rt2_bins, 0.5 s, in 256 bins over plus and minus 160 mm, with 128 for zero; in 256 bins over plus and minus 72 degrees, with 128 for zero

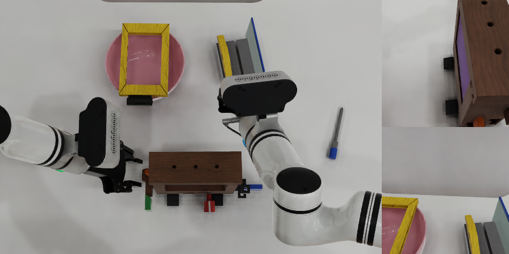R 468 -75 123, 70 12 -71, 16 -99 -1, 29. L 327 108 62, -1 -50 -87, -100 1 1, 34. Camera 165 5 950, 27 0 -96, 0 -100 0

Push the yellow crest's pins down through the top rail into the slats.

0 140 129 115 128 128 128 138 128 128 128 128 128 128 109
